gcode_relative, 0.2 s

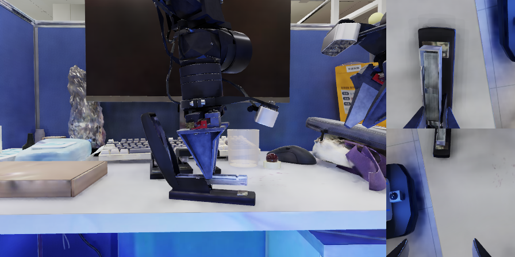R 306 -225 116, 9 56 -82, 98 -18 -2, 55. L 333 -24 45, 5 -10 -99, -97 22 -7, 19. Camera -32 -5 117, 100 1 -4, 1 -100 0

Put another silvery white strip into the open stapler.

T1 G91 G1 X0.0 Y0.0 Z0.0 A0.0 B0.0 C0.0 S56.2
T2 G91 G1 X-1.7 Y0.8 Z14.6 A0.0 B0.0 C0.0 S19.1
